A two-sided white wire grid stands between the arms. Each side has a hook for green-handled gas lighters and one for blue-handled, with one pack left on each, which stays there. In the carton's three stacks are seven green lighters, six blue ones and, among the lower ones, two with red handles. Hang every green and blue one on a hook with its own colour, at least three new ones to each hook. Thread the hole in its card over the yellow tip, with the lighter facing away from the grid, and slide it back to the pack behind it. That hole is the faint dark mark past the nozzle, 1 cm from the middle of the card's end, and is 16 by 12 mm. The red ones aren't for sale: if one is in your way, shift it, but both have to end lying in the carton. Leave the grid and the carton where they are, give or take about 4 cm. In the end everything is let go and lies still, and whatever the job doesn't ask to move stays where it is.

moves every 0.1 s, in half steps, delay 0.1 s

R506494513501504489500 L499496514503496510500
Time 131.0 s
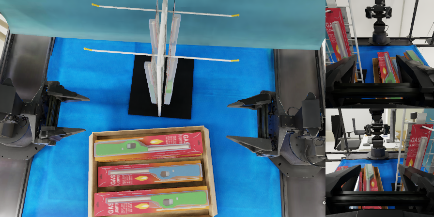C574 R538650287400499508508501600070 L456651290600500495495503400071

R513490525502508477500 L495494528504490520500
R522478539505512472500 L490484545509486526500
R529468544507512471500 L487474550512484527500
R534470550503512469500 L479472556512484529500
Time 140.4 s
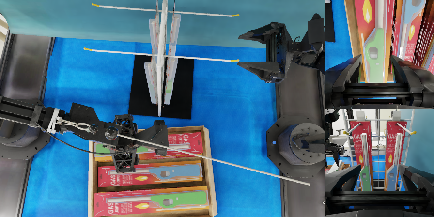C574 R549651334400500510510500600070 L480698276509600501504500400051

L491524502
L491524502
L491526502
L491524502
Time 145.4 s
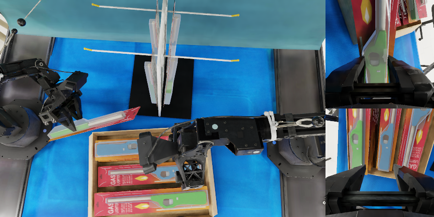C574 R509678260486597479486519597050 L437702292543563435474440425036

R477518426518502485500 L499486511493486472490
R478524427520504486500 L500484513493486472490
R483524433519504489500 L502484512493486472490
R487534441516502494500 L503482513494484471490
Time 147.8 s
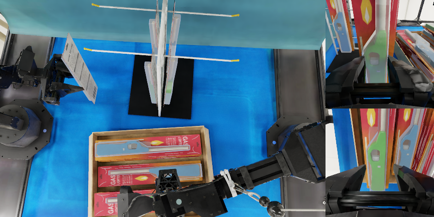C574 R505693241503600499493502600050 L445684324599503490490499401036

L515498511503498500490
L516502507
L516502507501500504490
L518502509
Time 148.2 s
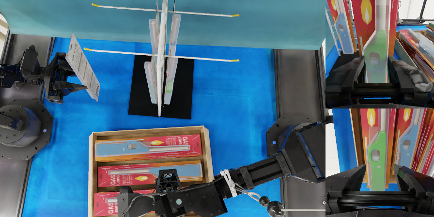C574 R505693241503600499493502600050 L447685325599505490490501401036

L513500510501500502490
L508496506
L504496505
L502494506
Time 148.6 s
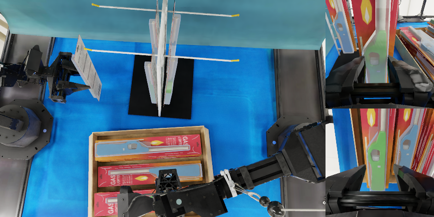C574 R505693241503600499493502600050 L448686325599508490489503401036

L502494506
L502494506
L501494502
hold
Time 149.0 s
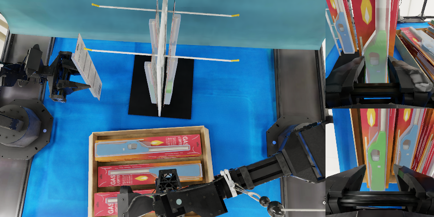C574 R505693241503600499493502600050 L449685326599507490490502401036

hold
hold
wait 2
R497522497501502502500 L504502502500500503490
R498542494501504502500 L506504501499500506490
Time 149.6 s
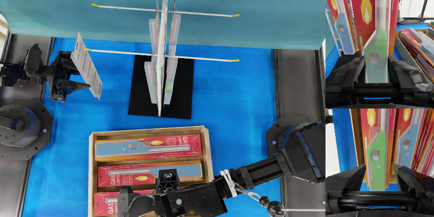C574 R505693241502600499493502600050 L449685326599506490490502401036

R501558494 L507506502502500506490
R506564495 L507506502504500505490
R507562499 L506504501
R507556502502502493500 L507506502502500506490
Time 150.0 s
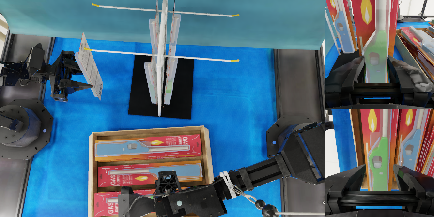C574 R503697239499600498495502600050 L450686326599509490490501401036

R508550504502502493500 L508506504502502506490
R508540504502500493500 L511508504502502506490
R508532504502500493500 L513512503504500507490
R510530502502500493500 L508510501
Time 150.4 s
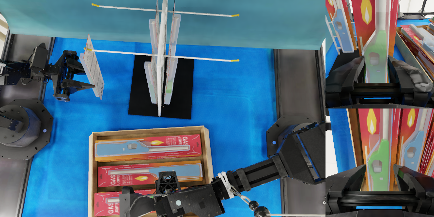C574 R503701239499600498495502600050 L452687326599512489488502401036

R508528504502500493500 L508506501
R508528504502500493500 L511504501
R508528504502500493500 L516502500
R504520502 L514502501
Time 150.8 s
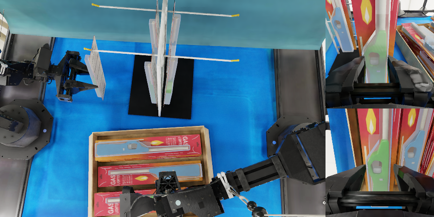C574 R504702240500600498495502600050 L454687326598513489489503401036

R506514501 L508504504
R503506500 L503504503
L501504502
hold
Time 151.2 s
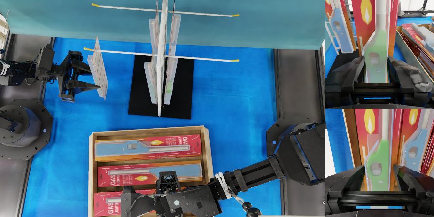C574 R505704240502600499495501600050 L455687326598513489489503401036

hold
L498504501
hold
hold
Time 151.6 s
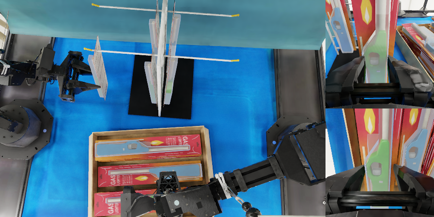C574 R505704240502600499495501600050 L455688326598514489489502401036

hold
R498500501500500500460 L529502497499502498490
R498500501500500500460 L560502494
R500500500502500499464 L568502490500502497490
R500500500502500499465 L572500492501498492490
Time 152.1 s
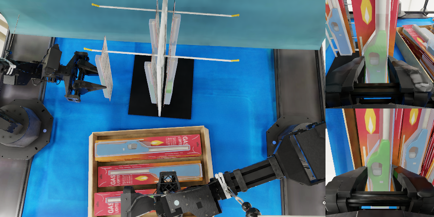C574 R505705240502600499495501600036 L461688325598513488488501401036

R499498498500500500465 L576500497499496490490
L570500496499498490490
R499472498 L571498495501498489490
R499446498 L577496498501496489490
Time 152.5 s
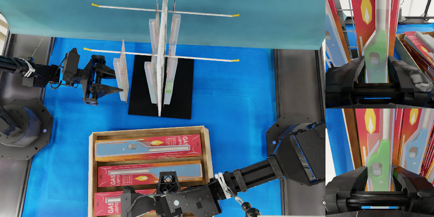C574 R505704240502600499495501600036 L474689324599509489489501401036

R499444498 L564494496501496489490
R500436513487496506490 L565494493501496489490
R506426523474492509490 L573494497501496486490
R503436526478496511490 L551494496501498489490
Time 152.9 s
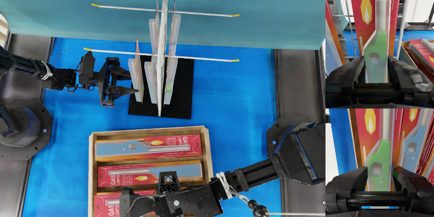C574 R506698240504600496492504600036 L486689323600503491491501400036

R509452539475498511490 L530492496501500494490
R521462540466494513490 L517492499
R528462552460492518490 L511494501
R533464564457496520490 L506494498
